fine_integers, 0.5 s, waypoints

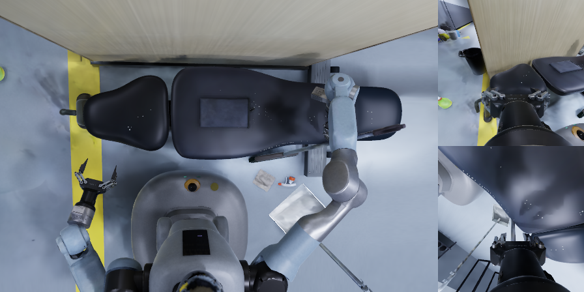R 398 -546 84, -57 -26 -78, 73 -58 -35, 54. L 296 334 122, 78 -21 -59, -25 -97 1, 104. Camera 511 45 1506, -11 -10 -99, 1 -99 10
39837,-54630,8404,-25476,-14064,10238,5429,29589,33356,12159,26706,-3400,13638,10360

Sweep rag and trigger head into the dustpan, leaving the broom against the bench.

35276,-57670,5088,-25914,-11970,10826,5092,29589,33356,12159,26706,-3400,13638,10360
